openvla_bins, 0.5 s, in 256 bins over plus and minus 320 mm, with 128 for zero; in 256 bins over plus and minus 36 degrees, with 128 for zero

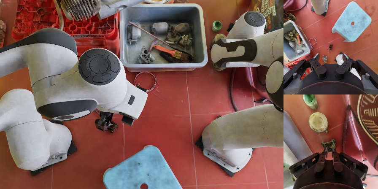R 362 -156 1203, -2 28 96, 93 36 -9, 15. L -80 41 780, -2 27 96, -39 88 -26, 85. Camera 1185, 2 -28 -96

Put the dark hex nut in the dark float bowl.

128 129 132 129 128 128 89 128 128 128 128 128 128 255
